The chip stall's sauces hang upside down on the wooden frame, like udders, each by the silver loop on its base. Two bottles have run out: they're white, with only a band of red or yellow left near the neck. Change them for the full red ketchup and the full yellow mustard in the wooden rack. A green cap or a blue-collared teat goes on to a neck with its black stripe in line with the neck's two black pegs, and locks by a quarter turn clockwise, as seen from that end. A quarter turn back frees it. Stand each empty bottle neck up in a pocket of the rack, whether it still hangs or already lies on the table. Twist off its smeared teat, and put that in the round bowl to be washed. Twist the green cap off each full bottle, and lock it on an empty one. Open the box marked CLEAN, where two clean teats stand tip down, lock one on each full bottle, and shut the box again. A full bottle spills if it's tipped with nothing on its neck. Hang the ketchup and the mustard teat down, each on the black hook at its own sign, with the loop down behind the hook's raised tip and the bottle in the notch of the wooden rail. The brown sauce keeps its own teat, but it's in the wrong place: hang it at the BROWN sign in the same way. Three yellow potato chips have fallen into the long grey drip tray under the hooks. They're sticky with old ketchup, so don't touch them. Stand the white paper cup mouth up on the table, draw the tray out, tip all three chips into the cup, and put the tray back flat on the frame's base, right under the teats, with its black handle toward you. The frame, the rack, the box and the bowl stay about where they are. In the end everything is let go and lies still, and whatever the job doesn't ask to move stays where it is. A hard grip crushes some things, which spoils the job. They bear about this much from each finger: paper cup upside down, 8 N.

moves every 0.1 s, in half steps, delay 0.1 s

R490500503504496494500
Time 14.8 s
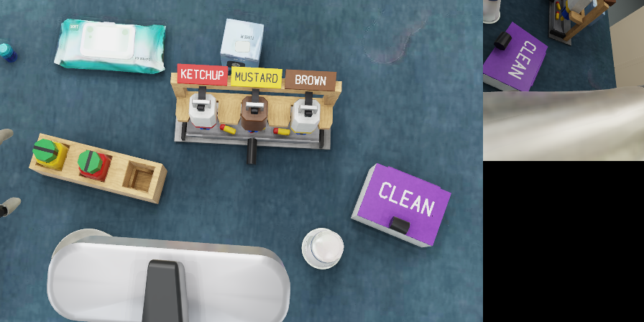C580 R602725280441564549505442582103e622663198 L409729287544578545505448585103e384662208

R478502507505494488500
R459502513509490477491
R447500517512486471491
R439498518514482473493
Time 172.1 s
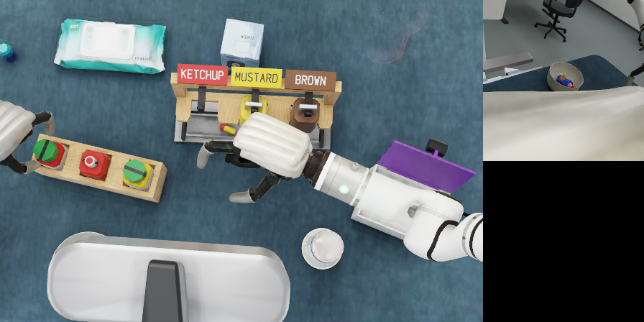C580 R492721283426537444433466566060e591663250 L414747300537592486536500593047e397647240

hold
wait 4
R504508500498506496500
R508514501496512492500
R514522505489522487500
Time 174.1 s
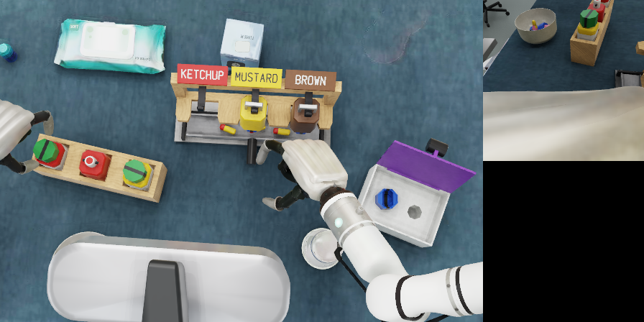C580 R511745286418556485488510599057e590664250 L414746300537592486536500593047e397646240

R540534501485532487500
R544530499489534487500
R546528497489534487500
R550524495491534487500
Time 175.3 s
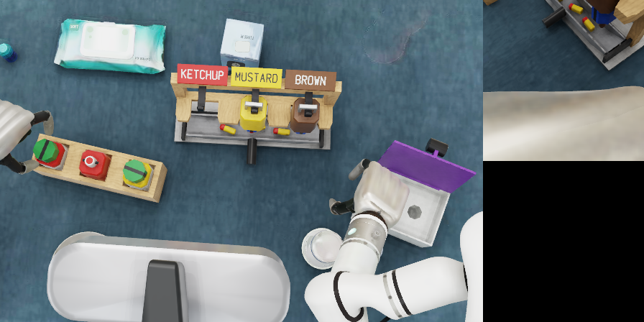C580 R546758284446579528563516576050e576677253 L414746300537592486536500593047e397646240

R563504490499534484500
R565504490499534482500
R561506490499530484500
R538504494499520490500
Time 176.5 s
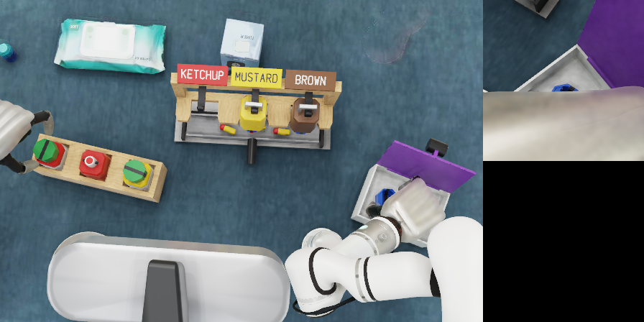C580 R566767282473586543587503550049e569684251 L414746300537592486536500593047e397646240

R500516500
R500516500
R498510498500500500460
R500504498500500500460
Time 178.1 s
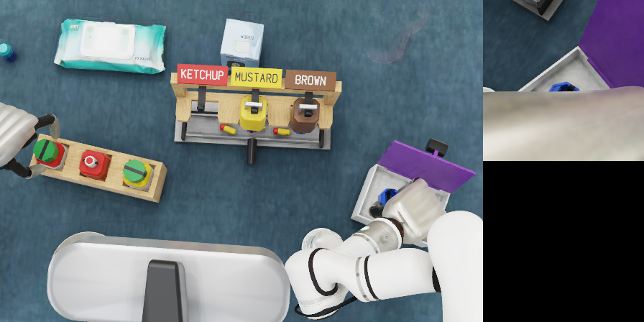C580 R566761281473587542587503550036e569679253 L418745297543589486536497593047e397646239

R482450499499504514490e509444517 L533484484501500484500
R461458492498508528490e517436515 L545482477503500478500
R453468491496510534490 L552478473502500474500
R451478491496512536490 L550478473500498476500
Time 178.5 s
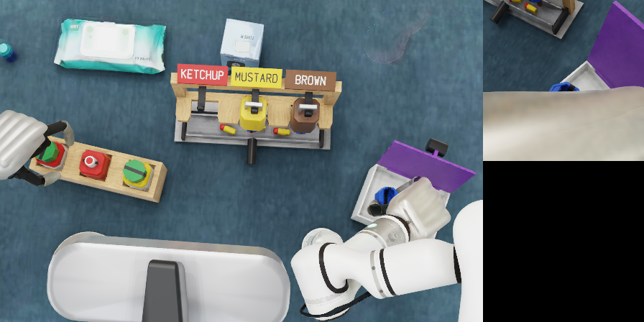C580 R561752280463583542587515546036e572669256 L426741293555583487535491593047e395646237

R447482491496510538490 L554478473500500476500
R443484494498508538490 L551478475502500476500
R438488498500508538490e526484494 L552480473502500474500
R432490500500506538490e522492493 L554480471502500474500
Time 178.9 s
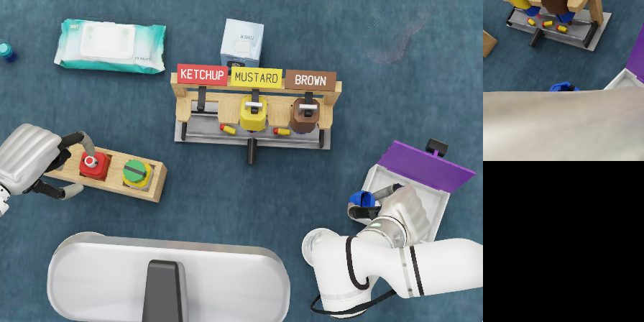C580 R549749278445571544583539540036e580665254 L437736288568572488532485593047e394649235

R428490503502504536490 L552478473500500476500
R428492507504504536490 L549480475500500476500
R450496505504502524490 L531486484501500484500
R450498505503500522490 L531488484501498486500
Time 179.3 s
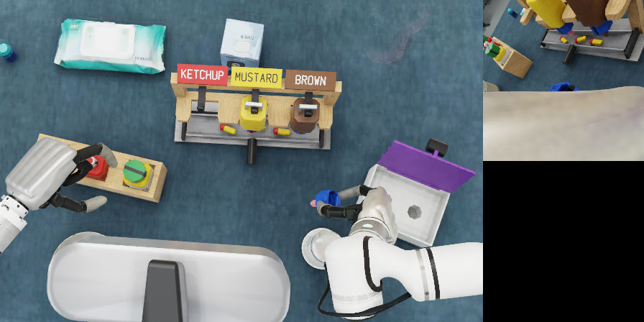C580 R536747278431555546572558538036e584666253 L446732283579560488530479593047e392653233

R436498508506500528490 L539482482503498482500
R444496506506500524490 L535486482501500482500
R444496506504500524490 L533486482501500484500
R432496508506500530490 L541484481501500480500
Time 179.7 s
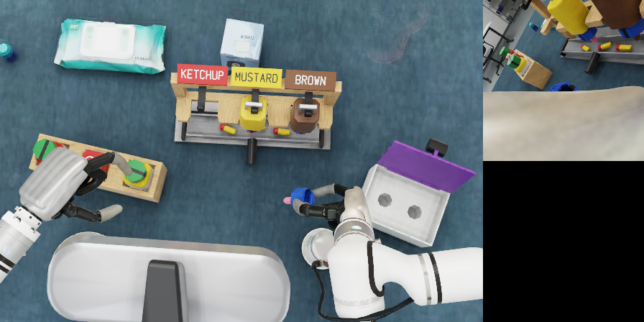C580 R525747279423542548561568540036e585670251 L453729279585551489527475593047e392657232

R444498508506500526490 L535486484501500484500
R448496503502500526490 L537484482501500482500
R438492504502502532490 L545480477501498478500
R456492503502500524490 L533488482501500484500
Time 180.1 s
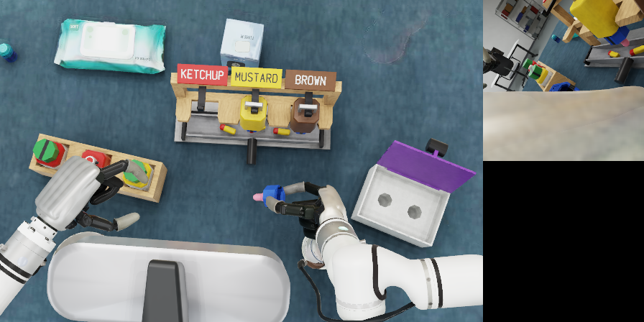C580 R512747280416524549546578542036e587675249 L461726275591540490523471593047e392662232

R460490501500500524490 L527488486501500486500
R450484501498502532490 L533484484501498484500
R444478496496500538490 L537484480501500482500
R449476493494500538490 L531486484501500484500
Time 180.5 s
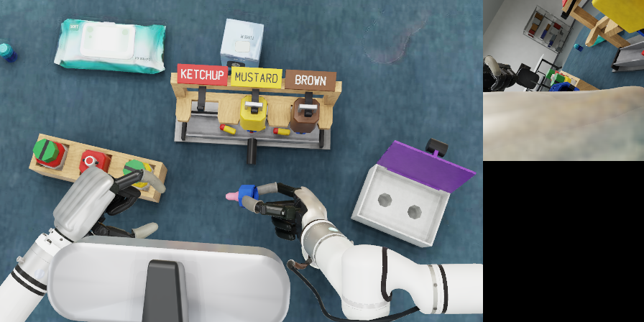C580 R504745280413509549532585541036e590680245 L467724272595531490520469593048e392667230

R459474493492502539490 L518492493501498492500
R463470490490500537490 L506496498e497508488
R469468488488500537490
R473466486486500537490
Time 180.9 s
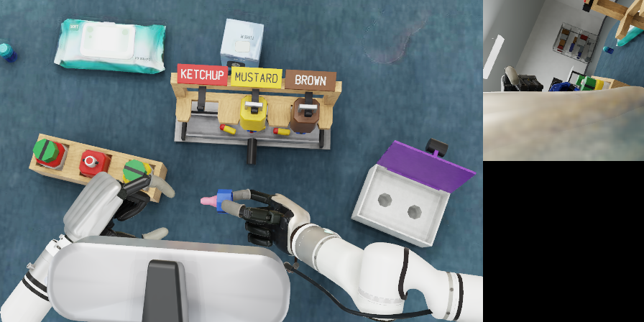C580 R493739277414485549504594535036e596685237 L471722270596525491518467593048e392671229

R477466485484500535490
R481468487486500533490
R490482493491500521490
R492486495493500516490
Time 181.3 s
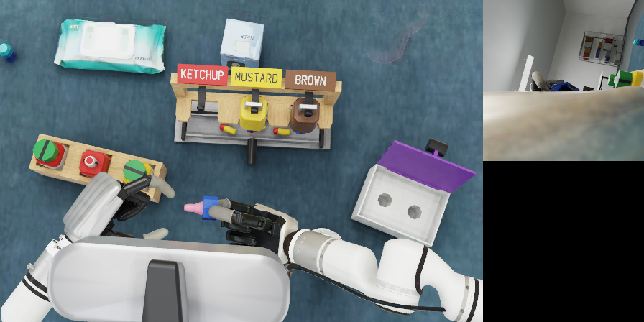C580 R488732273419470550481595525036e600686232 L471722270596524491517467593048e392671229

R490484493493500516490
R492486493493500516490
R494488494495500512490
R496492498497500508490
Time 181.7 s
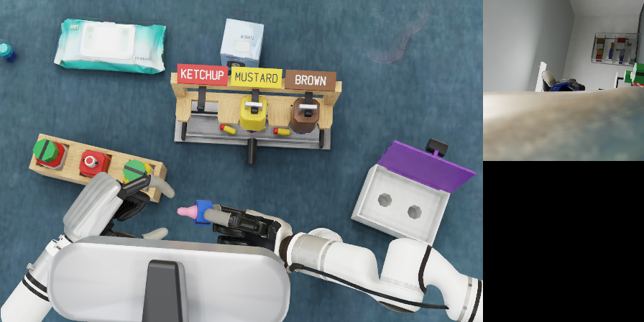C580 R486729271423463552469593520036e601686231 L471722270597524491517467593048e392671229

R496494496497500508490
R496492496497500510490
R494490494497500510490
R496494496497500508490
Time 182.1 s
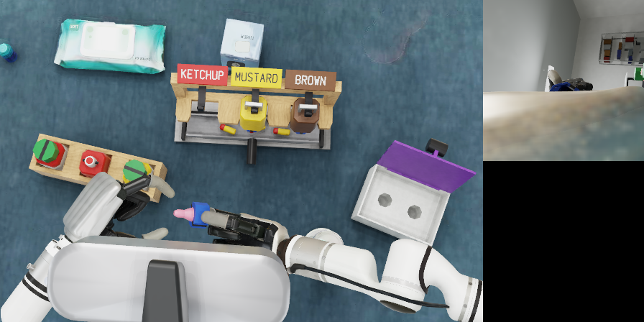C580 R485727270426459553463591518036e602685231 L471722270597524491517467593048e392671229

R498498498
hold
hold
hold
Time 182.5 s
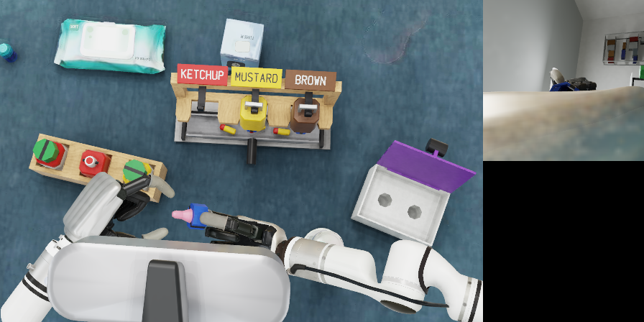C580 R484727270427458553460590516036e602685231 L471722270597524491517467593048e392672229

L512506499498502498500
L524512498
L532516500
L530514500
L524510500
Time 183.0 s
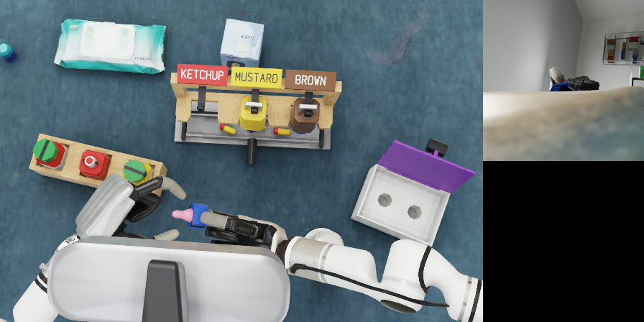C580 R484727270427458553460590517036e602685231 L475724269597524490518467593048e394675229

L520508501
L514506501
L512506499
L512506501
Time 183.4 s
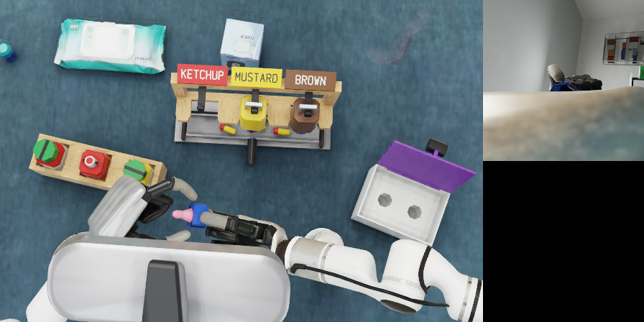C580 R484727270427458553460590517036e602685231 L479725269597523490518467593048e395678230

L514506501
L514506501
L512504501
L506502502498500500460
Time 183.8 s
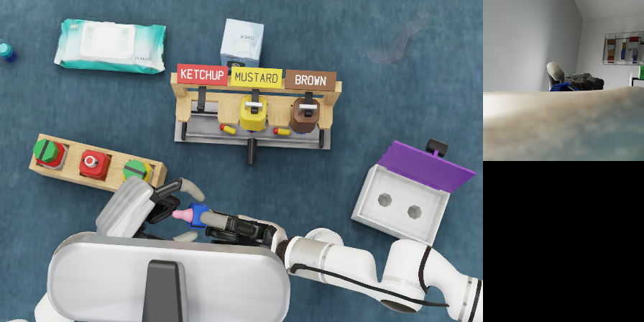C580 R484727270427458553460590517036e602685231 L482726269597524490518467593048e396680230

L502502500498500500460
L498502500500500500470
L498502500500500500470
L500502500500500500470
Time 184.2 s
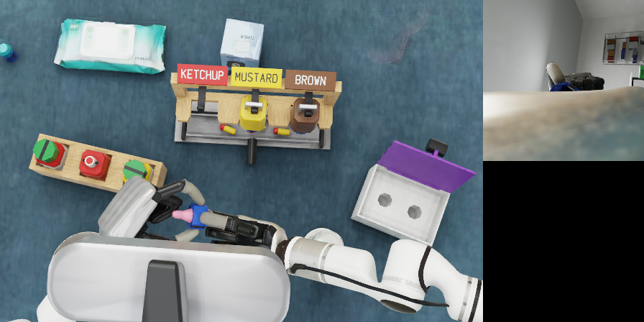C580 R484727270426458553460590517036e602685231 L482726269597523489518468593034e396680230

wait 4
R500500502500500500516
R500500502500500500516
R500500500500500500512
R500500498500500500505
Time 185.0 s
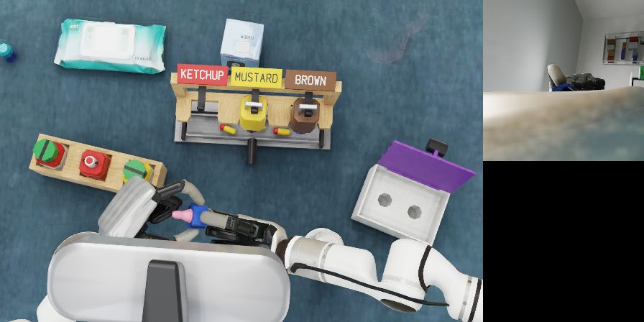C580 R484727270427458553460590517040e601685232 L482727269597523489518468593034e396680230

hold
hold
hold
R516506499
R536514498
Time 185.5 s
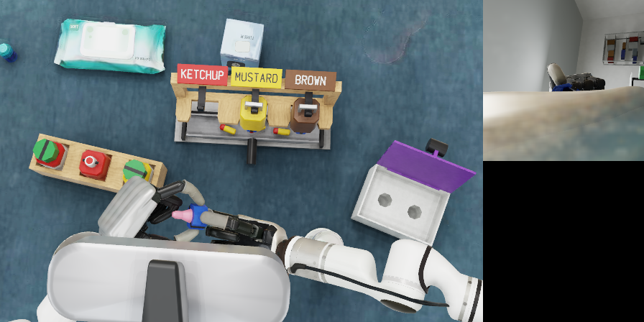C580 R484727270427458553460590517041e602685231 L482727269597523489518468593034e396680230

R550522499
R552522499
R532514500 L491508513498496506490
R512506501 L481516523497492512490
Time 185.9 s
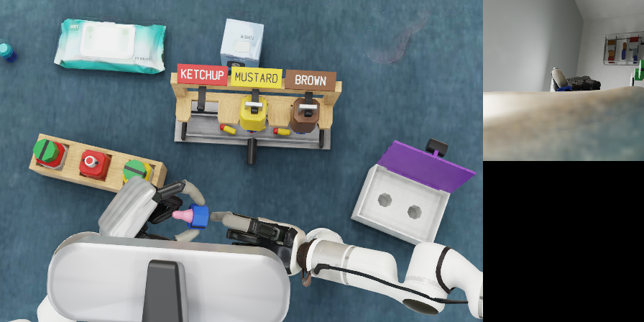C580 R493730269427458553460590516041e604675235 L482727270597524490518468593034e396680230

L470524538493484516490
L463530546491480521490
L470524536495486516490
L470524538495486516490
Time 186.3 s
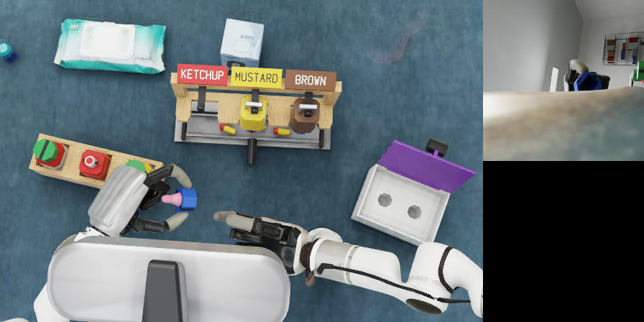C580 R494730269427458553460590517041e604673235 L476732277593536499511474596034e395677231

L467530544491482521490
L472520536493484514490
L472520536493484516490
L465526544492480525490
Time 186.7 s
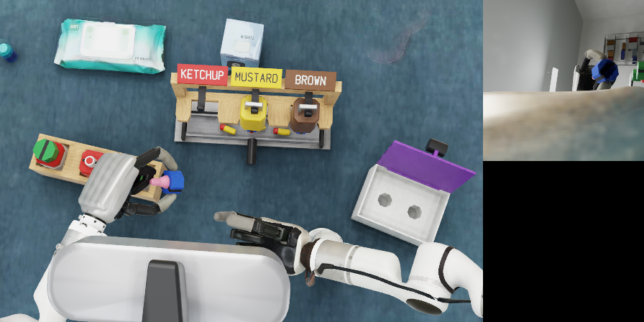C580 R494730269427458553460590517041e604673235 L470738285588548507503479598034e395675232

L463524546490478525490
L465520544490476525490
L467514542490476525490
L470510536487478523490
